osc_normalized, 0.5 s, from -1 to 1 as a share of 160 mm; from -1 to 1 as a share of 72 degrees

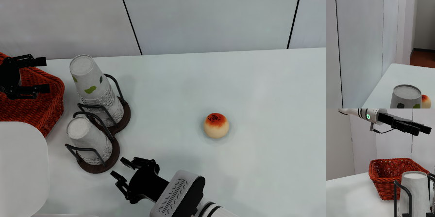R 239 8 119, 49 83 -25, 86 -51 0, 26. L 394 165 235, 31 -89 -34, -94 -33 0, 62. Camera 5 -195 806, 47 16 -87, 7 -99 -15

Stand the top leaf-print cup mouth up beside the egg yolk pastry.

[0.147, 0.221, -0.088, 0.000, 0.000, 0.000, 0.19, 0.090, -0.243, -0.088, 0.000, 0.000, 0.000, -1.00]
